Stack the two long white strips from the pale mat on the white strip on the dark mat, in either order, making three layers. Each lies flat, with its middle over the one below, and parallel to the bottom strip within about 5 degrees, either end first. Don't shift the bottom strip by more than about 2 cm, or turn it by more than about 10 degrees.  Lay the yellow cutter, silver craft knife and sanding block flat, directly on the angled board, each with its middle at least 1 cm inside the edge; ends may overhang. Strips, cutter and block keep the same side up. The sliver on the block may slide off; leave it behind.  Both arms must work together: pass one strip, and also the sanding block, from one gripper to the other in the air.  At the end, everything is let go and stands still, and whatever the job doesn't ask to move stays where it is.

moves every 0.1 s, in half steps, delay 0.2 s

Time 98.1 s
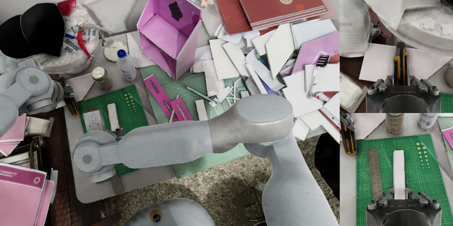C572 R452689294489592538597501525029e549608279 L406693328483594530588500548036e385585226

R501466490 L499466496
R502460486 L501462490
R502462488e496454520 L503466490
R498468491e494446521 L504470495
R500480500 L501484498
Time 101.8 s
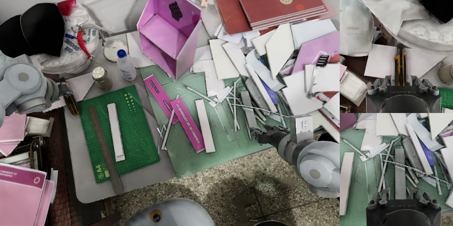C572 R572679297491586550599501515046e631558216 L407684325484594530588500548040e382579225

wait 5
R502510507
R502520513
R503532518
R502540520
R502538515498502499500
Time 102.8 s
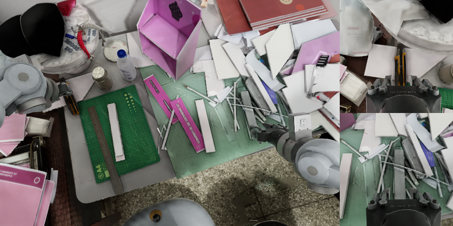C572 R573681300491586550599501515046e631559218 L407684325484594530588500548040e382579225

R503534509
R503524503
R502516499
R501508498500500500474
R502504499500500500474
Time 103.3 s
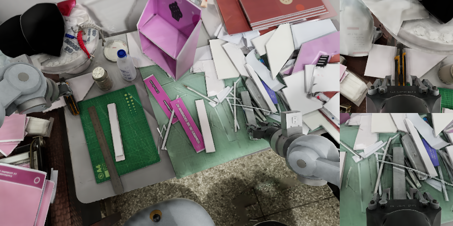C572 R573688303492586550599501514046e630563225 L407684325484594530588500548040e382579225

R502502499500500500481
R502502499498500499489
R503494497498500499489
R503488497500500500489
R501470498
